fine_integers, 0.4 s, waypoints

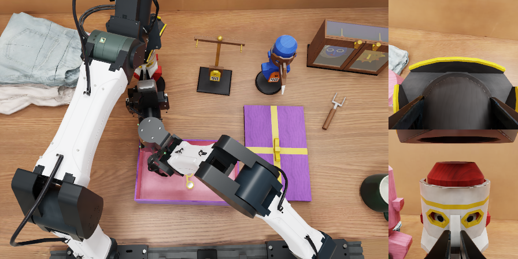R 440 146 161, 99 10 10, 11 -99 -1, 9. L 493 149 280, 72 7 -69, 11 -99 2, 52. Camera 34 33 899, 33 -1 -94, -2 -100 0
44025,14624,16143,-20533,-1025,-22661,852,49336,14902,27975,-28607,-1769,-12286,5156

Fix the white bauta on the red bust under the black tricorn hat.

44021,14623,16149,-20575,-1018,-22689,0,48861,15119,27015,-28555,-1884,-12055,1085
